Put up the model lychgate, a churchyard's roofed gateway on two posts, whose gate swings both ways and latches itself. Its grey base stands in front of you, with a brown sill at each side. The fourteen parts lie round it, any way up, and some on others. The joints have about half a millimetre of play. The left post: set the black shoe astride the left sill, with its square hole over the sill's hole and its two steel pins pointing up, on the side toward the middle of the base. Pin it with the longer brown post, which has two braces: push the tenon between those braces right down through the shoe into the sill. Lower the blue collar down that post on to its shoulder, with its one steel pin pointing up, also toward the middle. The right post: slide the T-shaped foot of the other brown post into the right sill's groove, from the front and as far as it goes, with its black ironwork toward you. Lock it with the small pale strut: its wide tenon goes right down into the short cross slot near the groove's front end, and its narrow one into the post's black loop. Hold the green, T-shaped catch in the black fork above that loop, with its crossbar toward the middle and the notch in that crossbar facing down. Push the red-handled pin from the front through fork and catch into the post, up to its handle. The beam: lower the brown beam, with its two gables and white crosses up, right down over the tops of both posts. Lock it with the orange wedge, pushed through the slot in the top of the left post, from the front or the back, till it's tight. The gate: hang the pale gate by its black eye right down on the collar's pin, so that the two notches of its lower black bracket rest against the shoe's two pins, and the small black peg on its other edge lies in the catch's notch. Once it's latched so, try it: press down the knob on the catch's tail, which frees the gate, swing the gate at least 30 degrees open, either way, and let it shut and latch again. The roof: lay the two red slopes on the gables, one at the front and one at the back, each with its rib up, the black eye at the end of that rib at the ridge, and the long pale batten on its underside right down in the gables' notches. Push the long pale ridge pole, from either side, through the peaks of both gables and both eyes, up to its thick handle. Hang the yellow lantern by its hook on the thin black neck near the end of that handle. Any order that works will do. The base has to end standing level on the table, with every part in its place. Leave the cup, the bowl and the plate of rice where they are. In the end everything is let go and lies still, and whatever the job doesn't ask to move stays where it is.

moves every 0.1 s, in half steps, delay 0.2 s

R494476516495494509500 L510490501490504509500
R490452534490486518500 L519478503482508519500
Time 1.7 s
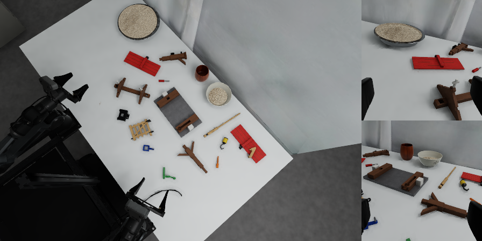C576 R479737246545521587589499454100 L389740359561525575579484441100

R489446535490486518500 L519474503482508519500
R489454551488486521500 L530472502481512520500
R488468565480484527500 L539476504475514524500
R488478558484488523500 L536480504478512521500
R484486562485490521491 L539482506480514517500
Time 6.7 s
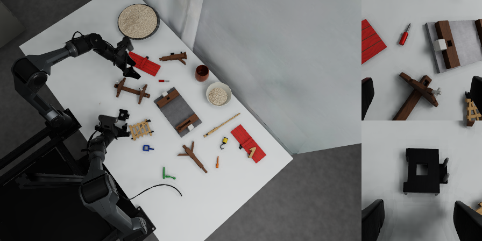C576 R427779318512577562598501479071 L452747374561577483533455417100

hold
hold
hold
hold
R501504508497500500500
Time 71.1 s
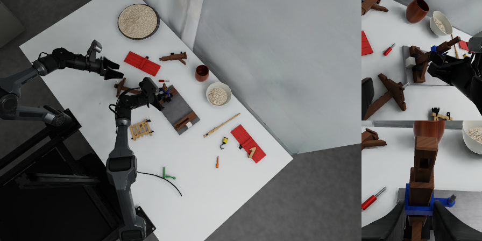C576 R483758351563560549561500421028 L437732366586551500536438430100

R494518501
R495516503
R496516502
R496512502
R494506501
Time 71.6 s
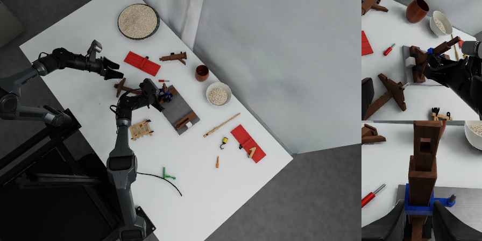C576 R483761351563560549561500421028 L437732366586551500536438430100

R494504501
R494504501
R496502499
R496504499
R497504500
hold
R498502499498500499517 L516508524508506509500
R500502500498500499517 L533516545515514520500
R500502500498500499514 L531516541513514519500
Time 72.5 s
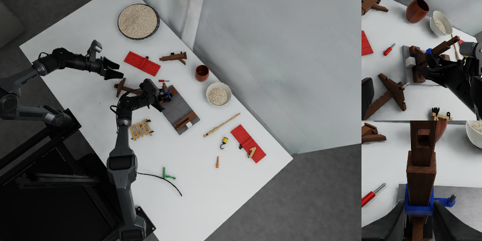C576 R483762351563560549562500421028 L437732366586551500536439430100

R496492499 L533526545513514521488
R491482495503500500500 L537534549515514523488
R491480495 L535532545515514520493
R483472486 L538536545516514521483
R475464480 L540540549519514521484
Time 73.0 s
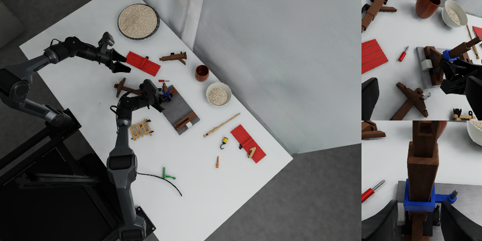C576 R482763351563560549562499421043 L444737376578562496535451421089

R474462478 L538538548517512520492
R478442479502498504500 L540544549517512520483
R485422480499496507500 L544546550519512518483
R488414480498494509500 L544546550519512518491
R481418476495488512500 L546550548519512518486
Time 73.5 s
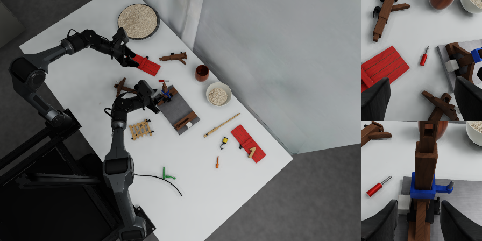C576 R478757348561561551563501423043 L452745386569573496532465412062

R471424476494482516500 L546552548522512518487
R468434476492480516500 L544550544520510517493
R461448478493476518500 L545554543521510515500
R457460480493472518500 L548556542521510515500
R459470484496472515500 L543550539519510511500
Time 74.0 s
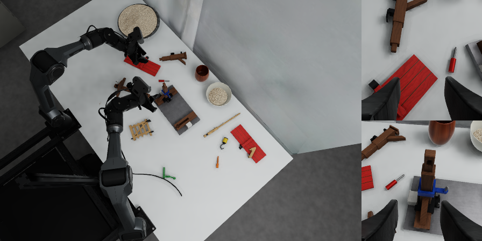C576 R472742344550568554571505429043 L461757396558581499527480406045

R451476487499468517500 L546552536519510511500
R445478488500466518500 L547554534519510511500
R454480493503472515500 L539542528516506508500
R447484492506470515500 L539544522515506507500
R437486492509464518500 L540546523515506504500
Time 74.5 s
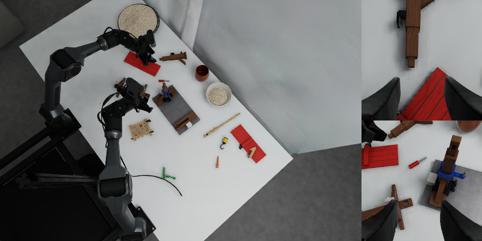C576 R462738341530575559583511445043 L469769404551586505520494402044

R427490491513460521500 L533530517512504502500
R424492491516458524500 L519514508507502501500
R428496492525462523500 L510498503
R434498492530468523500 L509490505
R462506489540482518500 L509490502
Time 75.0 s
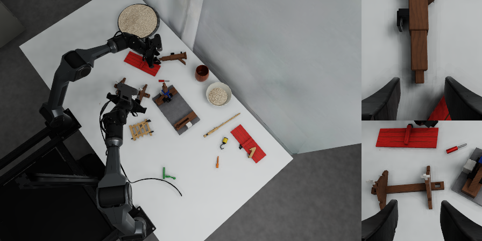C576 R449739339504574567592524468043 L474778407548588507516499401044

R492514485545496511500 L507492501
R532516480544512500500 L506494499
R559514476539524491500 L504494501
R561504483529526490500 L502496501
R572500479523528485500 L502496501
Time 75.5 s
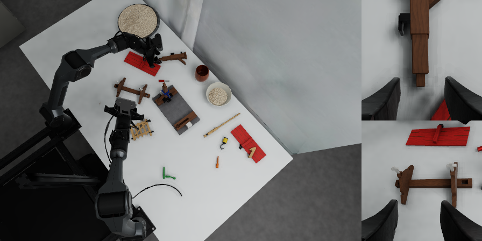C576 R443747334491558581592537484043 L475777407548587508516501401044

R574500473518528481500
R567500473514526480500
R574500468512528479500
R577500460511530478500
R568496465508524478500
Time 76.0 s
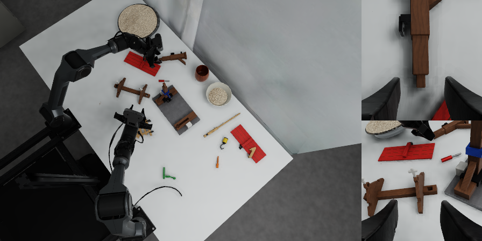C576 R456751328511548587591530472043 L475777407548587509516501401044

R570494459508526475500
R576490456507528472500
R566488461506526477500
R560484462504524477500
R556482464504522477500
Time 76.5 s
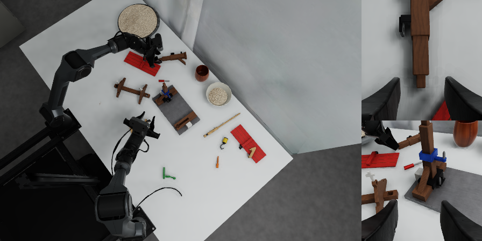C576 R469753320532541585590516458043 L475777407548587509516501401044

R553480464504522477500
R541482472504518483500
R535478477504516485500
R529478480503514487500
R528476482503512487500
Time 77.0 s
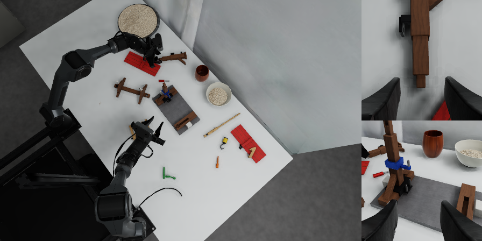C576 R478751314548535581585505448043 L475777407548587509516501401044

R526478485503510490500
R523478485503510490500
R520480485503510490500
R521480484503510490500
R520482485504510493500
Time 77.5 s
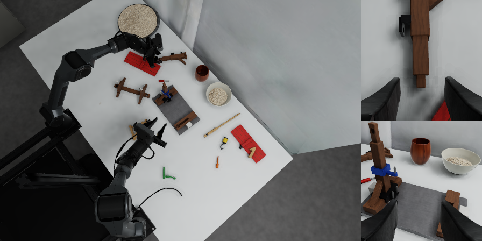C576 R482749312554531578582499443043 L475777407548587509516501401044

R515484489502506494500
R509486492503504497500
R508488494
R507490495
R507490495
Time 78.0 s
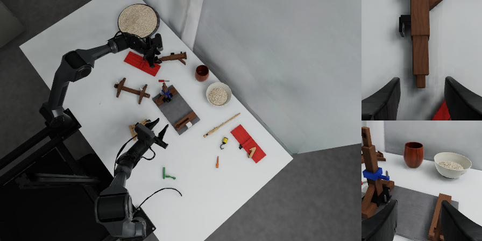C576 R484747311558529577580497441043 L475777407548587509516501401044

R505490494
R505492494
R504496495
hold
hold
hold
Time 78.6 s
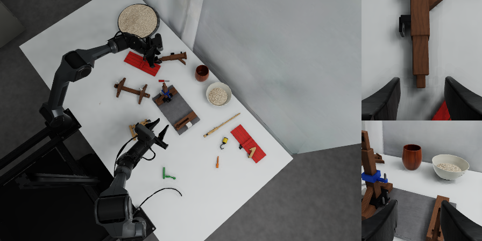C576 R485746311558527576580497440043 L475777407548587509516501401044

hold
L504510501
L512518502
L512520502
L512528502
L509534502496498502500
L509534502
L507534501
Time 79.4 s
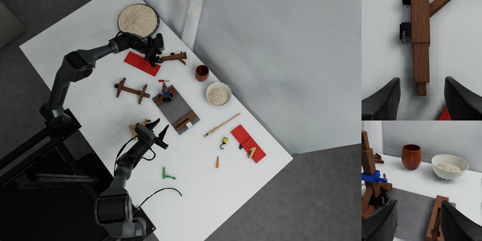C576 R485746310559527576580497440043 L477777408549587510516502401044

L506532499
L506532499
L504526498
L501522498
L501520498
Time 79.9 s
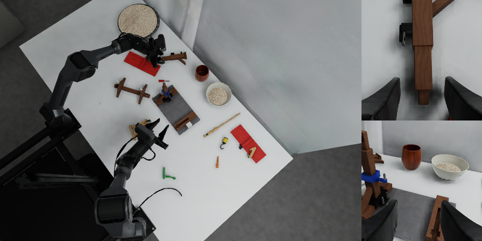C576 R485746310559527576580497440043 L479780408549587509517501401044

L498518499
L498520499
L498520499
L498516499
L500510500
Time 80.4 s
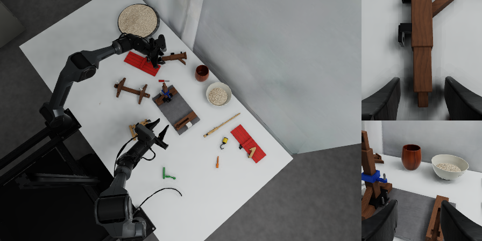C576 R485746310559527576580497440043 L479781408549587509517501401044

hold
hold
hold
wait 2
L500500500500500500460
L500500500500500500460
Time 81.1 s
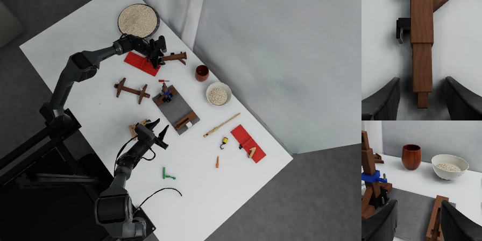C576 R485746310559527576580497440043 L479783408548587509517500401044

L498500499500500500471
L498500499500500500483
L500500500500500500483
L498500499500500500483
hold
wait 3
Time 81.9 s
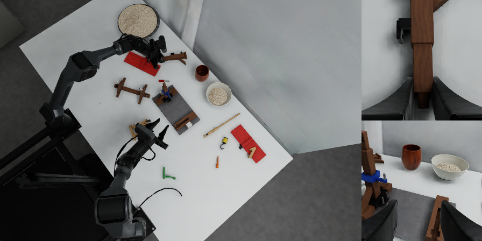C576 R485746310559527576580497440043 L479783408549587509517500401018

L498496499
L497490500
L499486502
L499482502
L497460500
L497438500
L495410478490494497490
L495390459479488491490
L497380441472480487490
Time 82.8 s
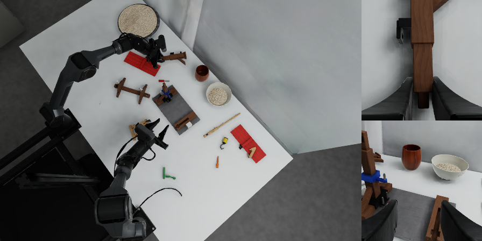C576 R485746310559527576580497440043 L479780407547588507517499402017

L500384428465476486490
L506392424462470484490
L509396424462468484490
L512402429463468485490
L514406433463468485490
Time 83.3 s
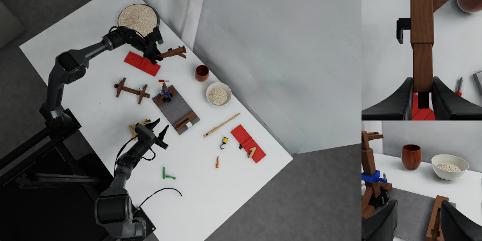C576 R485746310559527576580497440043 L479758397554584500532480408017

L514412436463468485490
L513416438462466486490
L514420439462466486490
L514422439462468486490
L515426442462468486490
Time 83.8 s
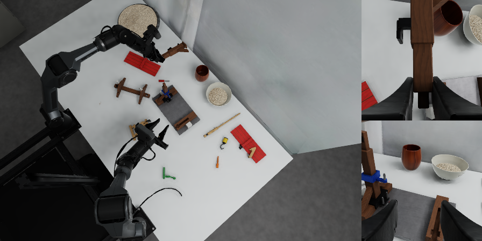C576 R485746310559527576580497440043 L482741385562578496550456425017

L513428441462470486490
L513430441462470486490
L515432442461470488490
L515434445461472488490
L515434445461472488490
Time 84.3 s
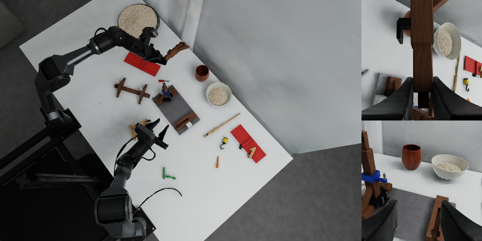C576 R485746310559527576580497440043 L485729374569572493561436453017

L514434446459472487490
L515436445459472487490
L514440446459474487490
L514444446458474488490
L514448446456476490490
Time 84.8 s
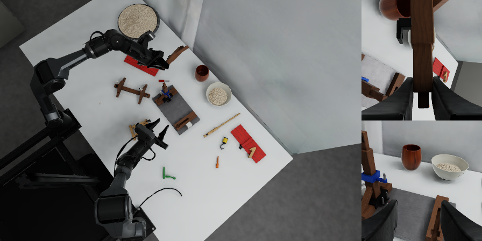C576 R485746310559527576580497440043 L488719363575565489564424485017

L512450445458478491490
L510454444457478493490
L509456445455480494490
L509460445454480496490
L508464444454482496490
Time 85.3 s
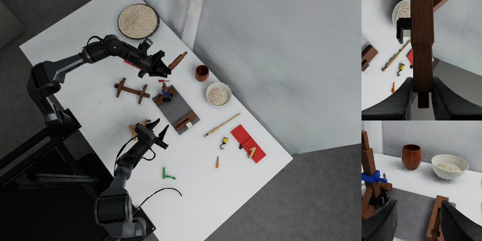C576 R485746310559527576580497440043 L491713352579559484561423519017

L506470443453484497490
L505474441452484499490
L505480441452486502490
L503484440453488503490
L501492439454490506490
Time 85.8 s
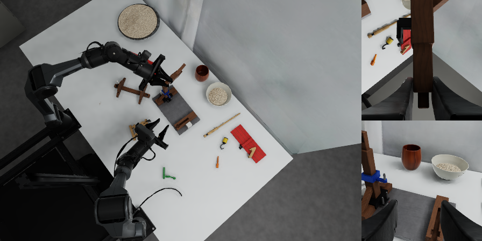C576 R485746310559527576580497440043 L492710341581554477557435550017

L500498438452490507490
L497508435453492510490
L494516435453494510490
L490522440456498513490
L489522447463500511490
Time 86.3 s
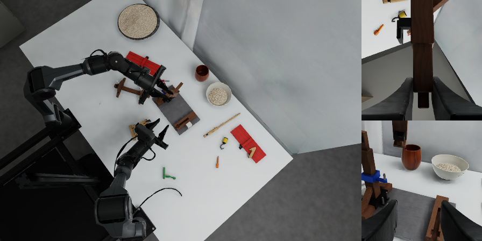C576 R485746310559527576580497440043 L492713328579551466557460572017

L490518455470500508490
L493510468479502506490
L495506475483502504490
L494506479485502503490
L492510478486504504490
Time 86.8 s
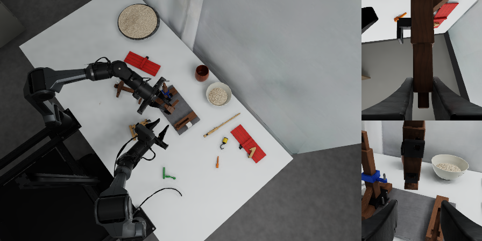C576 R485746310559527576580497440043 L490719319576549457558480579017

L492510478487504503490
L494508479490504502490
L495508481490504502490
L495506481492506501490
L494506482492506501490
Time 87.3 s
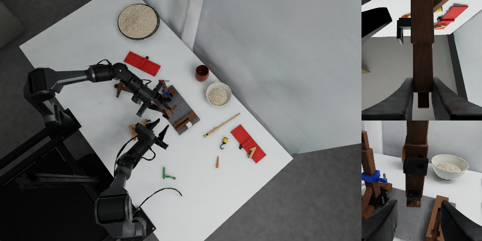C576 R485746310559527576580497440043 L489722316574548453558489581017

L496504486494504501490
L499502489494504501490
L501498490
L499498492
L499498492
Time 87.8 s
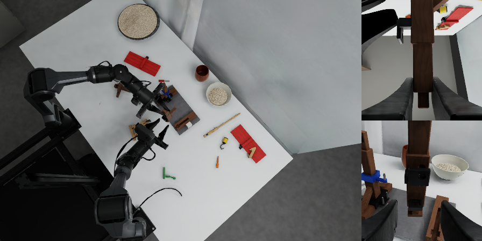C576 R485746310559527576580497440043 L488724315574547452558491581018

L499498492
L498500493
L499500494
L500498497
hold
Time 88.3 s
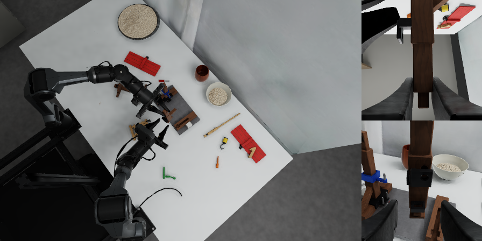C576 R485746310559527576580497440043 L488724314573547451559492580018

hold
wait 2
R508502509
R513506519
R519508527
R517510530500500500500
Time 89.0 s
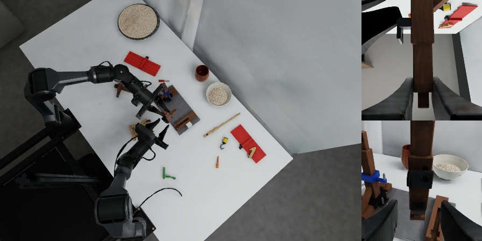C576 R485746311559527576580497439043 L488724314573547450560493580018

R511510525
R508512522
R508512522
R509510523
R509510520
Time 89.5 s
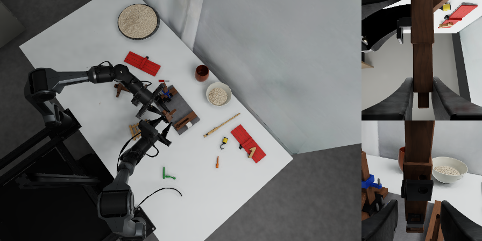C576 R489747314560526575579496439043 L488724314573546450560492580018

R507510519
R507510519
R504508517
R501508511
R499506510
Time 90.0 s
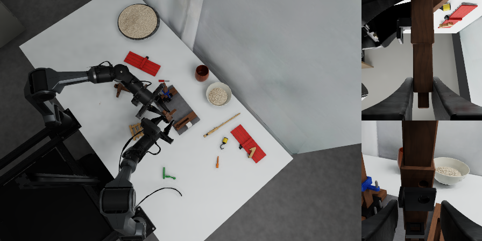C576 R490748317560526575579496439043 L488724314573546450560492580018

R498506509
R498506509
R499506507
R499506507
R499504504
hold
